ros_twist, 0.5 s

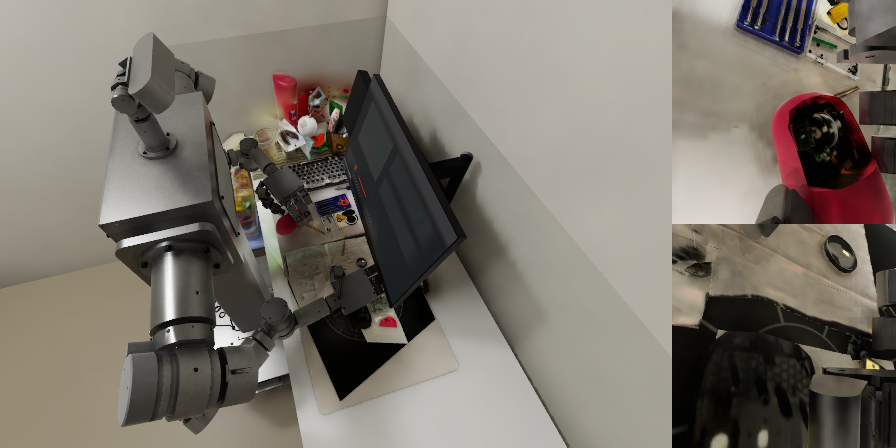R 370 -123 34, 11 58 -81, -94 33 11, 70, tips -60 -52 145, -79 -134 144, -54 -149 141, -6 -90 64. L 223 139 72, -7 -5 -100, 74 -67 -1, 48, tips -57 82 129, -68 144 127, -40 155 127, -11 105 32. Camera 181 -537 973, 16 55 -82, 96 -28 0

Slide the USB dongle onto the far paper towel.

right_twist: {linear: {x: -0.023, y: -0.006, z: 0.003}, angular: {x: 0.00, y: 0.00, z: 0.00}}
right_gripper: {position: 0.072}
right_thumb: {thumb_x: 0.000, thumb_y: 0.000, thumb_z: 0.000}
right_index: {index_x: 0.000, index_y: 0.000, index_z: 0.000}
right_middle: {middle_x: -0.008, middle_y: -0.014, middle_z: 0.003}
right_ring: {ring_x: 0.000, ring_y: 0.000, ring_z: 0.000}
left_twist: {linear: {x: 0.000, y: 0.000, z: 0.000}, angular: {x: 0.00, y: 0.00, z: 0.00}}
left_gripper: {position: 0.047}
left_thumb: {thumb_x: 0.000, thumb_y: 0.000, thumb_z: 0.000}
left_index: {index_x: 0.000, index_y: 0.000, index_z: 0.000}
left_middle: {middle_x: 0.000, middle_y: 0.000, middle_z: 0.000}
left_ring: {ring_x: 0.000, ring_y: 0.000, ring_z: 0.000}
